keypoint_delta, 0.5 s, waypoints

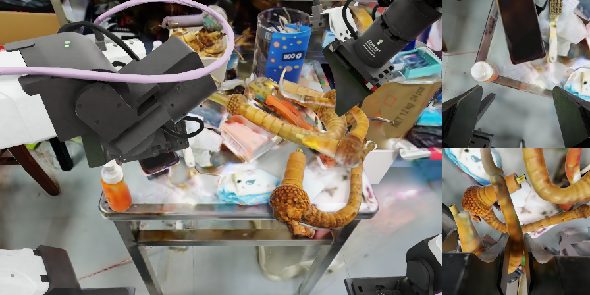R 222 346 421, -36 91 20, 69 11 72, 17. L -120 366 341, -21 64 74, 96 -2 28, 86. Camera 556, 2 74 67, 100 -3 0

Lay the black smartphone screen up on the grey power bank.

R423532540498498488472497466 L401440520543544441526536484
